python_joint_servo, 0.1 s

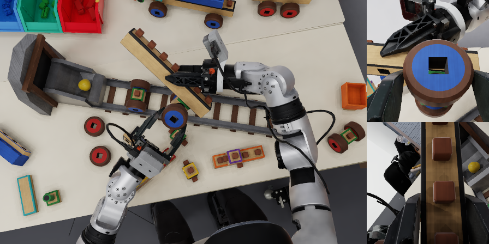R joints -76 -25 12 41 70 63 32, 382 42 215, 25 96 -11, 63 -25 -74, 31. L joints -14 49 -9 -35 -34 7 -14, 291 58 206, 68 -72 15, -65 -68 -33, 51. Camera 138 62 822, 23 -4 -97, -17 -98 0
right.servo_j([-1.324, -0.438, 0.204, 0.715, 1.222, 1.095, 0.562])
right.gripper.move(0.031)
left.servo_j([-0.238, 0.858, -0.160, -0.617, -0.598, 0.125, -0.247])
left.gripper.move(0.051)

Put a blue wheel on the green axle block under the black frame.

right.gripper.move(0.000)
left.servo_j([-0.260, 0.846, -0.182, -0.608, -0.583, 0.135, -0.240])
left.gripper.move(0.009)
